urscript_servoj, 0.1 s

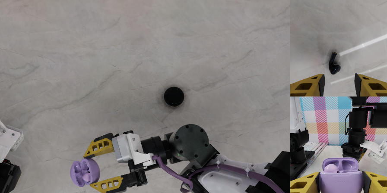R joints 41 119 45 81 -60 7, 234 87 159, -18 98 6, 98 18 -1, 49. L joints -2 92 52 -50 0 23, 254 300 38, -2 0 -100, -42 -91 0, 36. Camera 180 -3 780, 28 -3 -96, -10 -100 0
servoj([0.7071, 2.0811, 0.7855, 1.4108, -1.0424, 0.1169]) # right
rq_move(121) # right
servoj([-0.0346, 1.6027, 0.9085, -0.8746, -0.0016, 0.4035]) # left
rq_move(158) # left

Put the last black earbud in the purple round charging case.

servoj([0.7081, 2.0766, 0.7865, 1.4131, -1.0439, 0.1183]) # right
rq_move(235) # right
servoj([-0.0283, 1.6107, 0.8962, -0.8548, -0.0014, 0.4101]) # left
rq_move(176) # left
